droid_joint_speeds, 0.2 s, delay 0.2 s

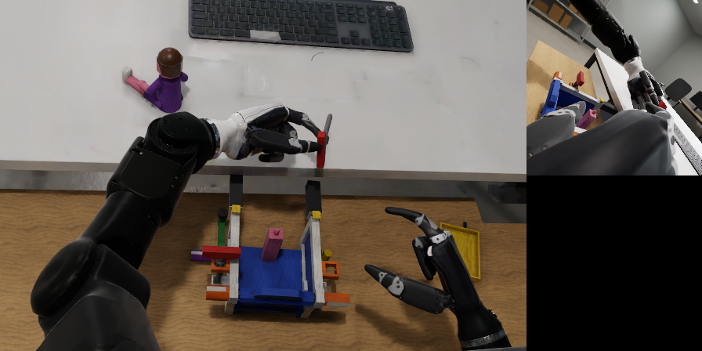R joints 2 -13 18 -4 -23 -19 -14, 360 -55 93, 34 94 -5, 73 -22 65, 68, tips -22 76 170, -24 156 176, -27 102 120, -46 104 116, -64 103 111. L joints -49 16 -33 43 -29 6 -37, 511 13 97, -28 -96 -2, 92 -27 -30, 18, tips -5 94 163, -4 135 174, 7 99 121, 26 105 118, 44 109 116. Camera 8 192 713, 57 -13 -81, -2 -99 14

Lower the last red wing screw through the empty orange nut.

[-0.48, -0.23, 0.30, 0.37, -0.39, 0.02, -0.41, 0.22, 0.000, 0.000, 0.000, 0.000, 0.000, 0.000, 0.000, 0.000, 0.000, 0.000, 0.000, 0.000, 0.000, 0.000, 0.000, -0.01, 0.00, 0.00, 0.02, 0.00, -0.02, -0.01, 1.00, 0.000, 0.000, 0.000, 0.000, 0.000, 0.000, 0.000, 0.000, 0.000, 0.000, 0.000, 0.000, 0.000, 0.000, 0.000]
